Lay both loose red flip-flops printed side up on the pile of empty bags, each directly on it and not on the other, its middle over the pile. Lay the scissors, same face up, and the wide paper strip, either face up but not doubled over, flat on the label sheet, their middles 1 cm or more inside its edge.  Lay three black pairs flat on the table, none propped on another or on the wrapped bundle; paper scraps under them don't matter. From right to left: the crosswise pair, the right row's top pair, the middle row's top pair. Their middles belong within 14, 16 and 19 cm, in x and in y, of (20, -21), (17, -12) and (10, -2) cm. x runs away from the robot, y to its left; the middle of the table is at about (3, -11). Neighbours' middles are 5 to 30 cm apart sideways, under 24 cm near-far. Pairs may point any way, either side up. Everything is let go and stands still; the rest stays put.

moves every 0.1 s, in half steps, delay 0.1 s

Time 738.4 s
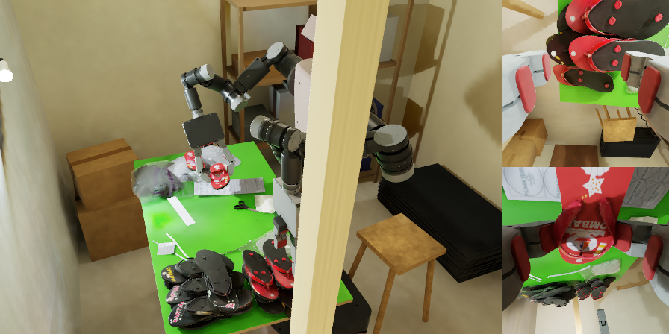C534 R466750614533584457593479531055e472692692 L529735476504600501464501593105e537678511

R480424642493490506490e495470590
R488442608495492509490e500478568
R493466566498496506490e502484541
R497488525e501492515
R499498504
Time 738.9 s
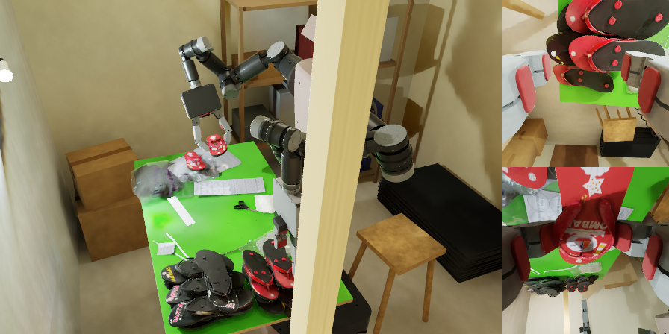C534 R464738637532584456592484536055e471687709 L529735476504600501464501593105e537678511

hold
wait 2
R498502506e502502505
R493512519497498501490e505506515
R487524536495496502490e512514526
R481534553495496502490e515516535
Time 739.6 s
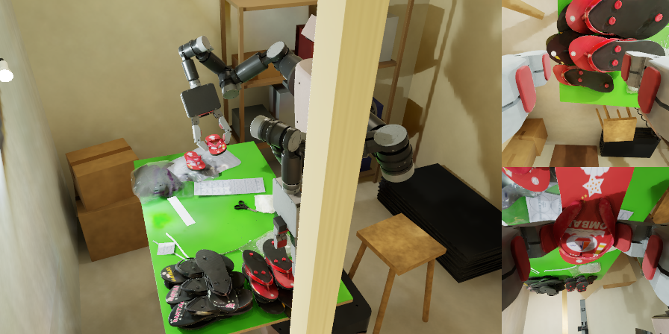C534 R462740641532583455591486539055e472688712 L529735476504600501464501593105e537678511

R478538566494496504490e519516541
R479542580493494506490e523518547
R482544585493494506490e525514548
R485542586495496507490e526512546
R489538581497496508490e525508541
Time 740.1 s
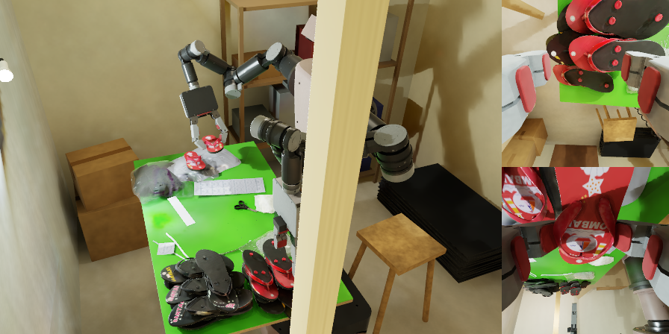C534 R457750661530582452589494546055e477691722 L529735476504600501464501593105e537678511

R493530572500496506490e521504535
R496522556501496504490e516500527
R498512533e509500516
R499504515e504500506
hold
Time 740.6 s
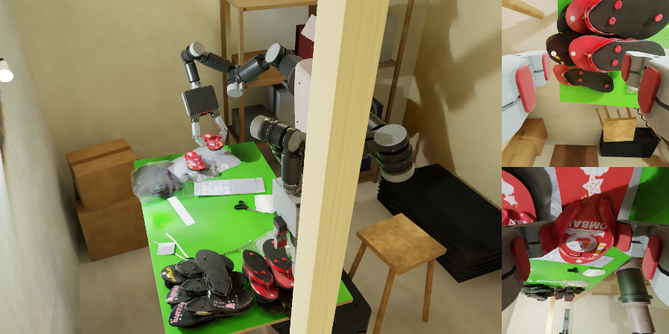C534 R456755673529583452588498548055e481692729 L529735476504600501464501593105e537678511

hold
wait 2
R500512500
R500524500
R502530501
R502518501
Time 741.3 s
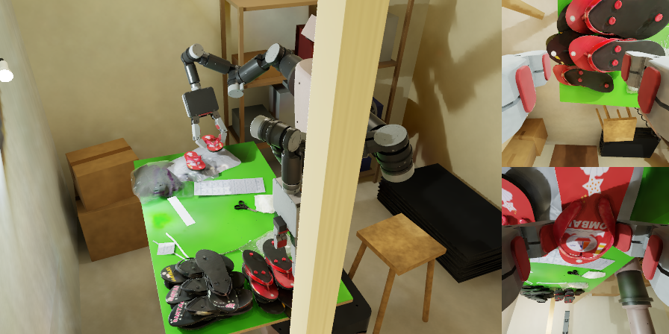C534 R456759674528583453588498548055e482694729 L529735476504600501464501593105e537678511

R501516498497500501490
R500524500
R502530501
R500516500
R500504500500500500540
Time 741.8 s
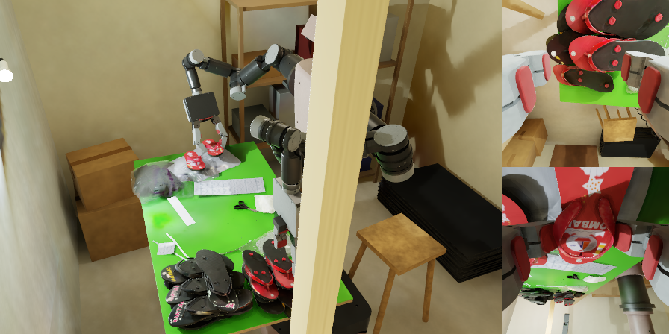C534 R456764674528583452588498548055e484696729 L529735476504600501464501593105e537678511

R500500500500500500540
R500500500500500500540
R500500500500500500506
hold
hold
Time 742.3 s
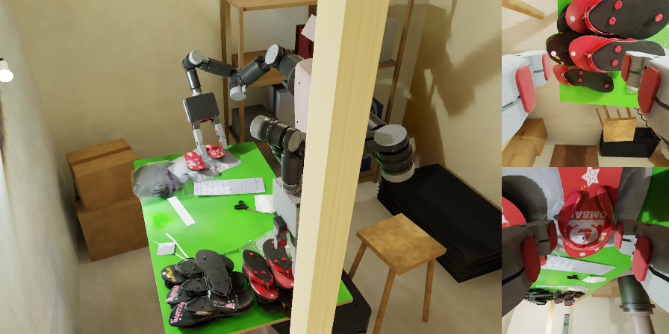C534 R456764674528583452588498548089e484697729 L529735476504600501464501593105e537678511

hold
hold
hold
hold
hold
hold
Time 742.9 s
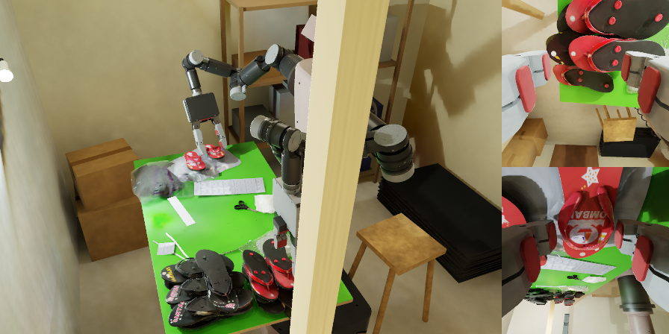C534 R456764674528583452588498548088e484697729 L529735476504600501464501593105e537678511

hold
hold
hold
hold
hold
hold
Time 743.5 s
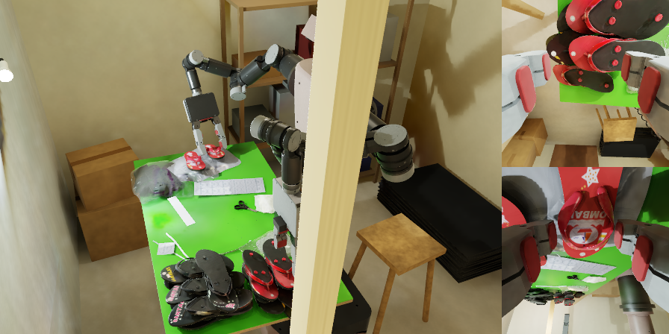C534 R456764674528583452588498548088e484697729 L529735476504600501464501593105e537678511

hold
hold
hold
hold
hold
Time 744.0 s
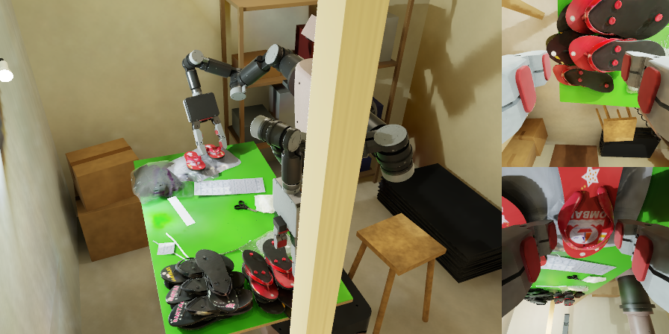C534 R456764674528583452588498548088e484697729 L529735476504600501464501593105e537678511

hold
hold
hold
hold
hold
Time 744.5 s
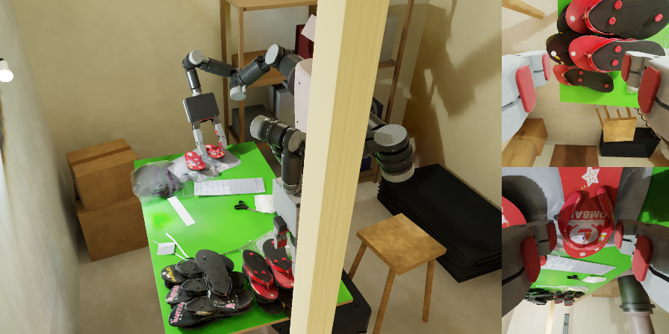C534 R456764674528583452588498548088e484697729 L529735476504600501464501593105e537678511

hold
hold
hold
hold
hold
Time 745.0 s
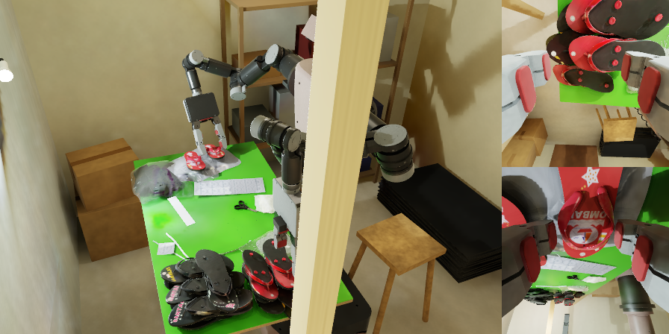C534 R456764674528583452588498548088e484696729 L529735476504600501464501593105e537678511

hold
R500488500
R500476500
R499472502
R497476501
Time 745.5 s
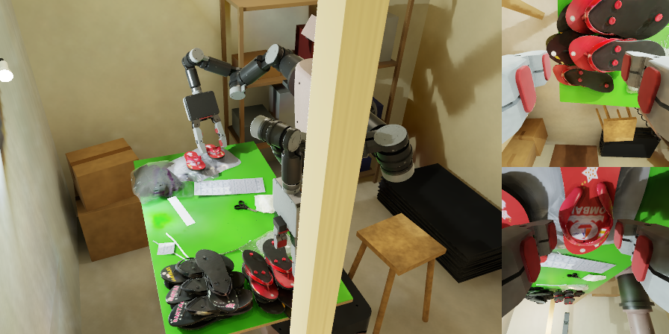C534 R456761674528583452588498548089e483695729 L529735476504600501464501593105e537678511

R497474501
R499472502
R497472503
R497476501
R499474502
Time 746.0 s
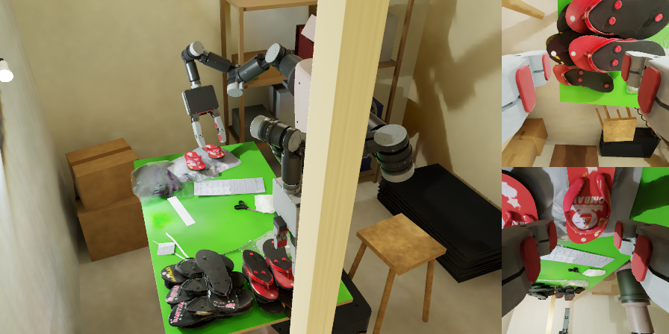C534 R456754674528583451588499548089e481691730 L529735476504600501464501593105e537678511

R499472502
R497472503
R497476501
R497476501
R499472502
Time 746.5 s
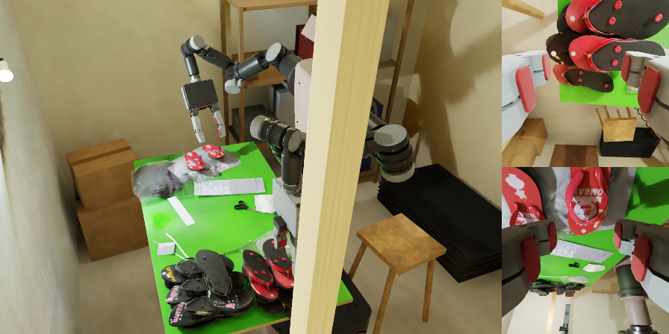C534 R455747675528583451588499548089e479688730 L529735476504600501464501593105e537678511

R499470502
R497474501
R497482501500500500485
R500486500500500500482
R500492500
